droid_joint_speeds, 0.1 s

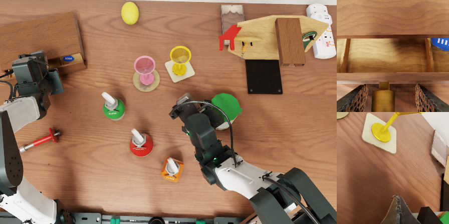R joints 35 90 24 32 27 -29, 344 -110 77, 87 5 -49, 39 -68 62, 0. L joints 12 108 50 11 -2 -4, 437 362 35, 66 21 -72, 30 -96 -1, 50. Camera 47 -26 869, 32 1 -95, 3 -100 0

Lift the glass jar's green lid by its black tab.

[-0.02, -0.10, -0.01, -0.07, -0.02, -0.01, 1.00, 0.00, 0.04, 0.07, -0.04, 0.00, 0.00, 0.47]
